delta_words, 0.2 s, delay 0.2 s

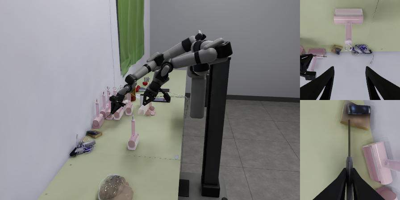R -249 711 1707, -44 84 -30, -87 -31 39, 10. L -26 542 1452, -49 87 7, -15 0 -99, 49. Camera 825, 0 34 94, 100 0 0

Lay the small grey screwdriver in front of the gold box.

R right 30 down 44 near 108 tipnear 3 ccw 6 tipleft 1 close 10 L right 0 open 1
